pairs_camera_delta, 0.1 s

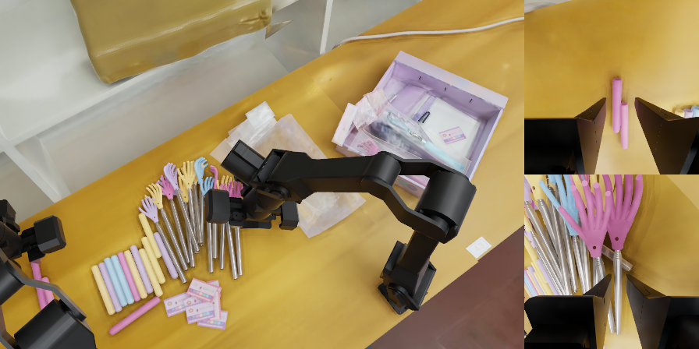R -48 102 957, -42 46 78, 90 13 41, 16. L -442 168 888, 2 49 87, 92 -35 17, 34. Camera 917, 0 -45 -89

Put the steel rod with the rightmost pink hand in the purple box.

R: grip=-1 | L: position x=+0 y=+0 z=+0 rotation rx=+0.0 ry=+0.1 rz=+0.0 grip=+1
